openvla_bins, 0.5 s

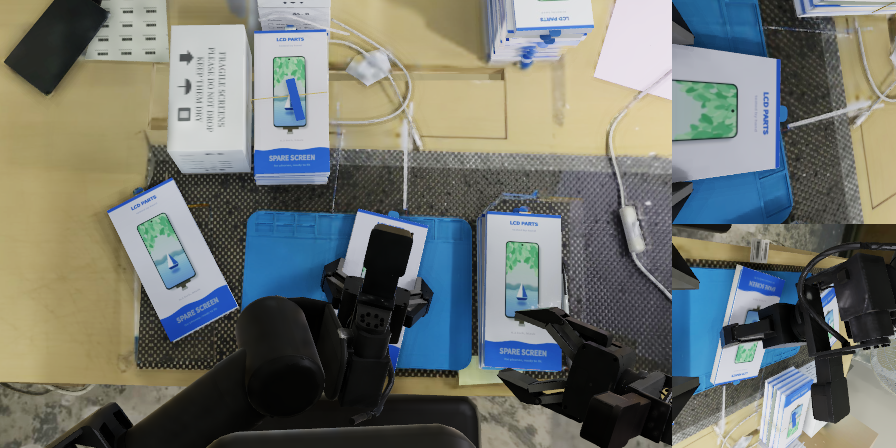R 205 137 877, -75 -29 59, 22 -96 -18, 65. L 56 66 1009, 14 -37 92, 97 24 -5, 95. Camera 1013, 0 -20 -98

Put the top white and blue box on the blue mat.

128 128 128 128 128 128 156 128 128 128 128 129 129 255
